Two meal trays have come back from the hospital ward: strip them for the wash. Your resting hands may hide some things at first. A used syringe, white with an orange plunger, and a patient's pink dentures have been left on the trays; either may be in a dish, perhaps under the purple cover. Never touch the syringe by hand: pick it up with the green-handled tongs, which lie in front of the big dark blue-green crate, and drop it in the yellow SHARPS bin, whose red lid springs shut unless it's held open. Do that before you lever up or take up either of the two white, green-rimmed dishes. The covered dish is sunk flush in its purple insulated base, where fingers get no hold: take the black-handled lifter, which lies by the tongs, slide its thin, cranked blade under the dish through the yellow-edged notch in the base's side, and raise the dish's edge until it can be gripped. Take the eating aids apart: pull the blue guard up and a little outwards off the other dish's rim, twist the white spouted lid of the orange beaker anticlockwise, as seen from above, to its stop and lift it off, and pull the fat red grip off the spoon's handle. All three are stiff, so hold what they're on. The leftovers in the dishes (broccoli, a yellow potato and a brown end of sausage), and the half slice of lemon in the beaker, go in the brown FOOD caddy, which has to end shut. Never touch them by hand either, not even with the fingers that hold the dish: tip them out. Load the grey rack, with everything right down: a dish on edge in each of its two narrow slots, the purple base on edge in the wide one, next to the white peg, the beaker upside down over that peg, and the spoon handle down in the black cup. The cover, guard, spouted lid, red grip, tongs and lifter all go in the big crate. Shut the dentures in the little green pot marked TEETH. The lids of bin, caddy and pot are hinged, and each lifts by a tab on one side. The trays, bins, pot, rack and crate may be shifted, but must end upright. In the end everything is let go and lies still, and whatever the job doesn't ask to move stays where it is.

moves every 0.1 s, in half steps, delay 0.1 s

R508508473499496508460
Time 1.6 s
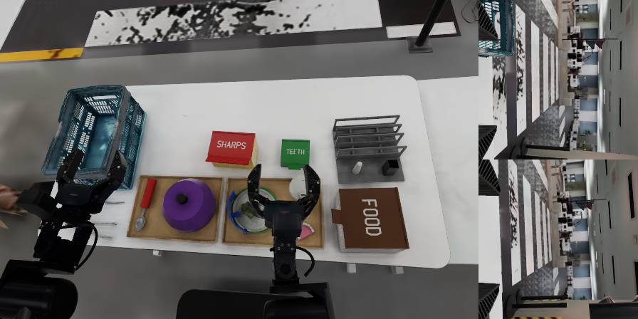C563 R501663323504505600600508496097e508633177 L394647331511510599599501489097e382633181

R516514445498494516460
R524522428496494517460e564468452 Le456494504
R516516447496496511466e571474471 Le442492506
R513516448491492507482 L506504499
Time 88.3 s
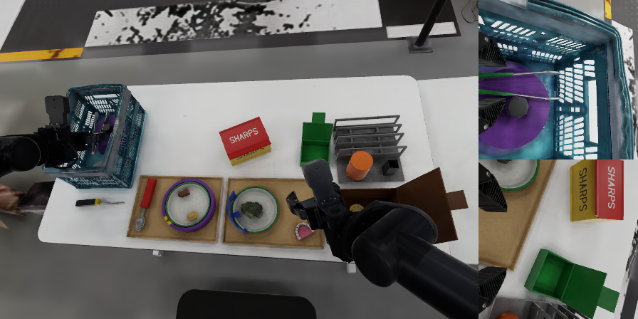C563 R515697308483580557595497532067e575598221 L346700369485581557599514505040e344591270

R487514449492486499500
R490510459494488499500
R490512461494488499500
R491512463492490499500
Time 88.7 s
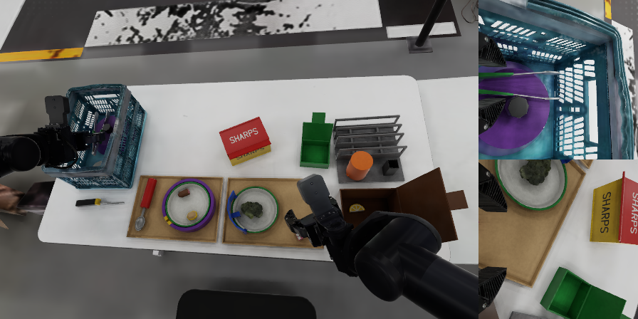C563 R513699300479583552592498540067e576595220 L346700369485581557599514505040e344591270

R491508469494492499500
R493506477496492499500
R495506481496494499500
R495504482496496501500
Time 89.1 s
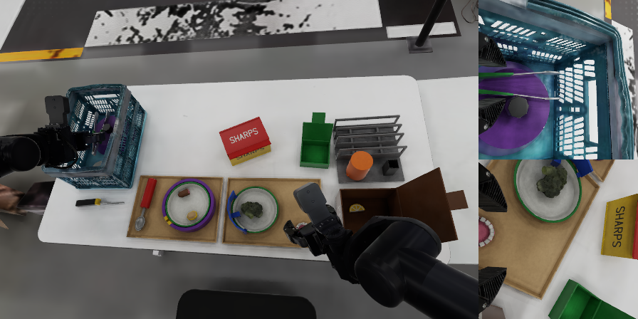C563 R511701295477585547589499545067e576594219 L346700369485581557599514505040e344591270

R496502484498496500500
R496504484498494500500
R495506482498494500500
R498504488
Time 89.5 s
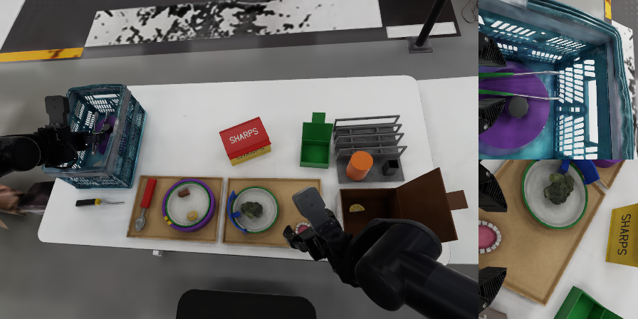C563 R511702292475586545588500548067e577594219 L346700369485581557599514505040e344591270

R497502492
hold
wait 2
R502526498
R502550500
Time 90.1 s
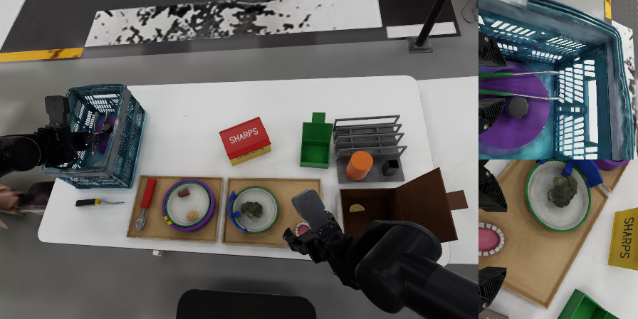C563 R510703291475586545587500549067e576594219 L346700369485581557599514505040e344591270

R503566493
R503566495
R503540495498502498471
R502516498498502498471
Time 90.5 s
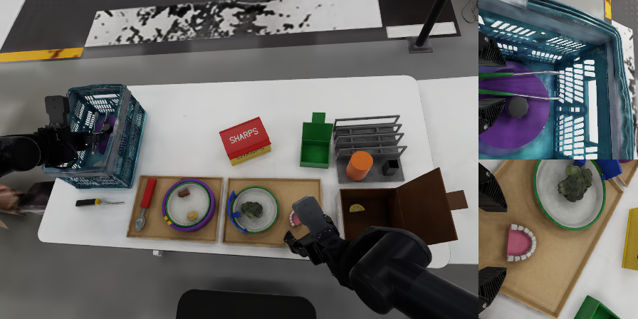C563 R511713290475586544587500549065e574601219 L346700369485581557599514505040e344591270

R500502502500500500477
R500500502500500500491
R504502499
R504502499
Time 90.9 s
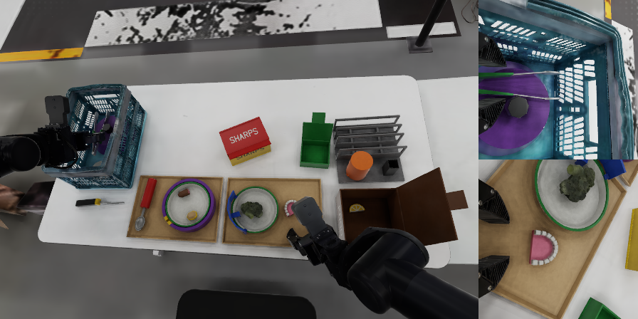C563 R510714290475586544587500549040e573601219 L346700369485581557599514505040e344591270

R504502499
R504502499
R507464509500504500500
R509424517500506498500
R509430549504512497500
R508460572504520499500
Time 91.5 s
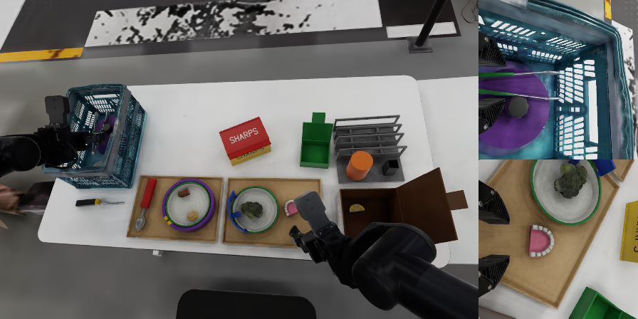C563 R512707292478587544589499545039e575598220 L346700369485581557599514505040e344591270

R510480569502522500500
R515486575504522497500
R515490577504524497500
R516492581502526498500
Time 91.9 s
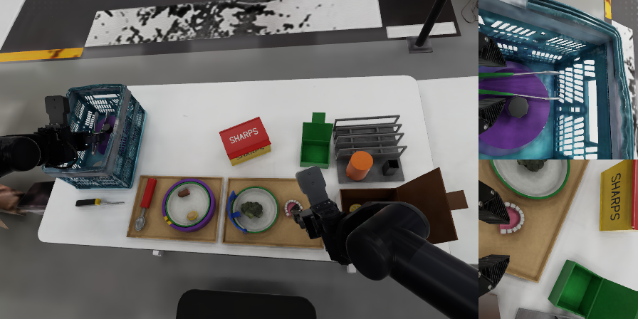C563 R515703305487587548595497531039e573601224 L346700369485581557599514505040e344591270

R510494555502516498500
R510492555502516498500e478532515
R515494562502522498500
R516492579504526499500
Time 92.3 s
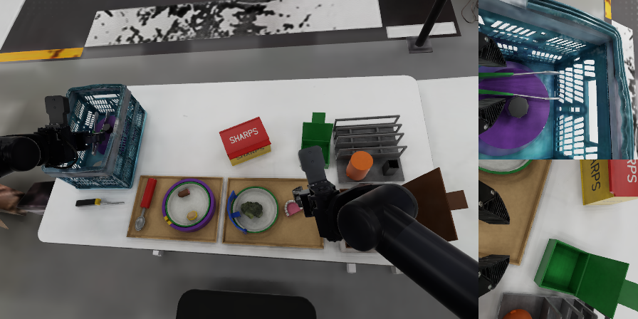C563 R518702319497587549599495515039e567608229 L346700369485581557599514505040e344591270

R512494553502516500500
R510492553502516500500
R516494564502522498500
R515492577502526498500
